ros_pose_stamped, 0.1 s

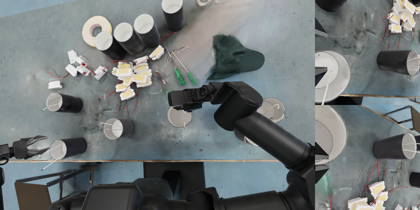R 362 -163 205, -7 64 -77, 99 11 1, 9. L 221 499 205, 18 -62 -76, -96 -27 -1, 47. Camera 284 -228 909, 12 20 -97, -6 -98 -21
right_pose: {position: {x: 0.3625, y: -0.1632, z: 0.2048}, orientation: {x: -0.626, y: -0.701, z: -0.230, w: 0.253}}
right_gripper: {position: 0.0094}
left_pose: {position: {x: 0.2206, y: 0.4990, z: 0.2046}, orientation: {x: 0.747, y: -0.568, z: 0.277, w: 0.206}}
left_gripper: {position: 0.0474}

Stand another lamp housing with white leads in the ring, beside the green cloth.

right_pose: {position: {x: 0.3812, y: -0.1935, z: 0.2018}, orientation: {x: -0.641, y: -0.687, z: -0.236, w: 0.248}}
right_gripper: {position: 0.0000}
left_pose: {position: {x: 0.2205, y: 0.4990, z: 0.2046}, orientation: {x: 0.747, y: -0.568, z: 0.277, w: 0.205}}
left_gripper: {position: 0.0461}
